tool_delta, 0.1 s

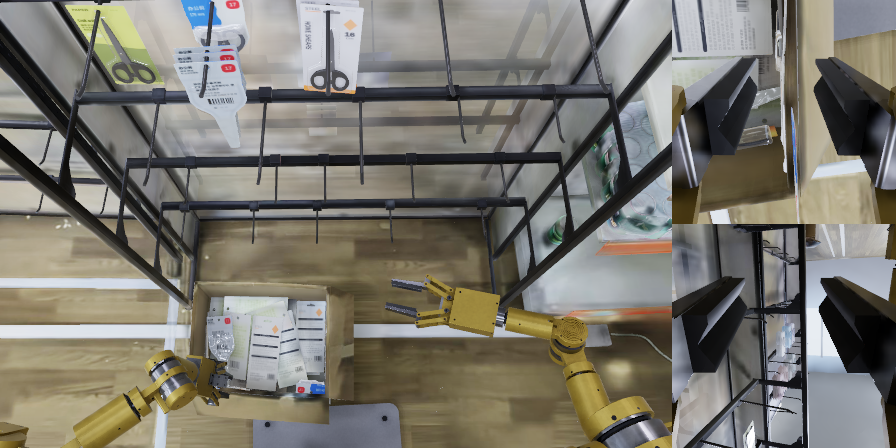R 113 1288 307, -94 21 26, -27 -3 -96, 44. L -304 1573 135, 17 99 -4, -13 -1 -99, 34. Camera 1909, -1 94 35, 100 1 0

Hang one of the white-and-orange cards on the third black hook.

R503500499500501500501 L500500510500500500487
